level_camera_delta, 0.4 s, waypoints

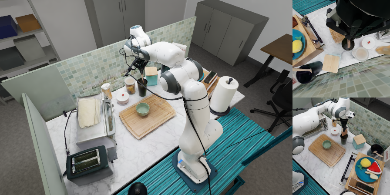R -38 841 988, 8 100 2, -96 9 -27, 4. Camera 1100, 0 76 65, 100 0 0

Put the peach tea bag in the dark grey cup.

R502594500500500500496
